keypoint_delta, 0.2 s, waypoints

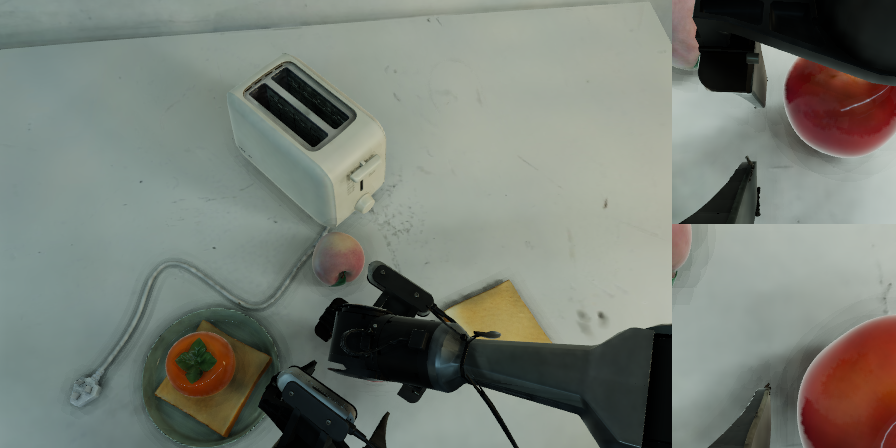R 55 719 179, 14 97 21, 81 1 -59, 99. L 11 687 114, 46 59 66, 82 0 -57, 99. Camera 767, 0 89 45, 100 0 0

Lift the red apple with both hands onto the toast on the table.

R509498511480504484493505486 L511508514503499500494497504
